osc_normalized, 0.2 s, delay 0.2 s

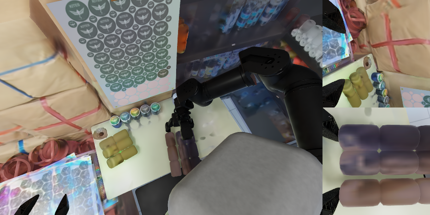R 349 -118 14, -16 4 -99, 26 97 0, 92. L 276 443 229, 77 -31 -56, -38 -92 -2, 92. Camera 161 70 866, 39 -17 -91, -40 -92 0

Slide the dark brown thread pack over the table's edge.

[-0.009, 0.007, 0.027, 0.002, 0.001, 0.003, -1.00, 0.000, 0.000, 0.000, 0.000, 0.000, 0.000, -1.00]
